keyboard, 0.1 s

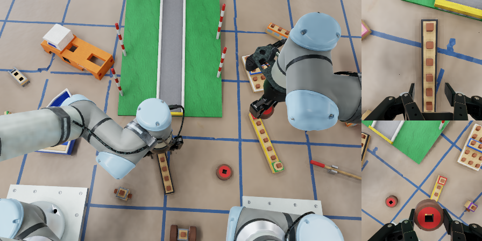R 239 676 322, 0 100 0, 83 0 56, 52. L -54 860 249, 0 100 0, 97 0 23, 59. Camera 900, 1 92 39, 100 -1 0

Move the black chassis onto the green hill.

R> x40 L> d1 f2
